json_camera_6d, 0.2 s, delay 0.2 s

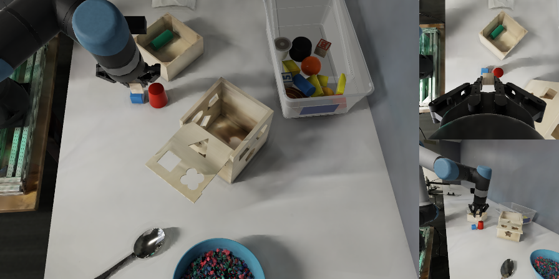R -165 -130 871, 0 15 99, 100 -1 0, 26. Camera 841, -1 -45 -89
{"arm": {"position": [-0.165, -0.130, 0.871], "rotation": [-0.007, -0.989, 0.146, 1.000, -0.007, 0.001], "gripper": 0.026}}

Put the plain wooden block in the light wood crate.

{"arm": {"position": [-0.126, -0.187, 0.897], "rotation": [0.267, -0.948, 0.174, 0.961, 0.248, -0.126], "gripper": 0.000}}
